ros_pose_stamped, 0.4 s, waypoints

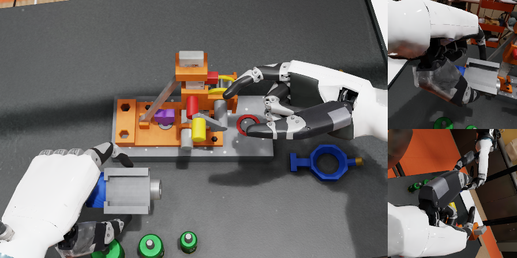R 324 -46 249, -21 97 11, 91 24 -35, 51, tips 11 72 185, 0 138 184, -11 82 116, -28 85 117, -46 87 119. L 284 88 160, 18 -61 -77, -93 15 -34, 51, tips 6 -68 187, -4 -137 182, -16 -83 118, -33 -83 117, -51 -87 118. Camera 94 36 769, 39 -5 -92, -14 -99 0
right_pose: {position: {x: 0.3241, y: -0.0464, z: 0.2486}, orientation: {x: -0.503, y: -0.438, z: -0.356, w: 0.654}}
right_gripper: {position: 0.0511}
right_thumb: {thumb_x: 0.0109, thumb_y: 0.0720, thumb_z: 0.1852}
right_index: {index_x: -0.0002, index_y: 0.1384, index_z: 0.1843}
right_middle: {middle_x: -0.0107, middle_y: 0.0824, middle_z: 0.1163}
right_ring: {ring_x: -0.0281, ring_y: 0.0848, ring_z: 0.1171}
right_little: {little_x: -0.0460, little_y: 0.0872, little_z: 0.1190}
left_pose: {position: {x: 0.2838, y: 0.0880, z: 0.1604}, orientation: {x: 0.572, y: -0.748, z: 0.315, w: 0.118}}
left_gripper: {position: 0.0510}
left_thumb: {thumb_x: 0.0058, thumb_y: -0.0677, thumb_z: 0.1867}
left_index: {index_x: -0.0039, index_y: -0.1370, index_z: 0.1821}
left_middle: {middle_x: -0.0156, middle_y: -0.0832, middle_z: 0.1176}
left_ring: {ring_x: -0.0330, ring_y: -0.0833, ring_z: 0.1168}
left_little: {little_x: -0.0508, little_y: -0.0871, little_z: 0.1180}

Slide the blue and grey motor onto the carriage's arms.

right_pose: {position: {x: 0.2993, y: -0.0298, z: 0.2469}, orientation: {x: -0.454, y: -0.398, z: -0.288, w: 0.743}}
right_gripper: {position: 0.0584}
right_thumb: {thumb_x: 0.0109, thumb_y: 0.0724, thumb_z: 0.1851}
right_index: {index_x: -0.0002, index_y: 0.1380, index_z: 0.1843}
left_pose: {position: {x: 0.2736, y: 0.0775, z: 0.1801}, orientation: {x: 0.423, y: -0.832, z: 0.345, w: 0.096}}
left_gripper: {position: 0.0009}
left_index: {index_x: -0.0039, index_y: -0.1369, index_z: 0.1821}
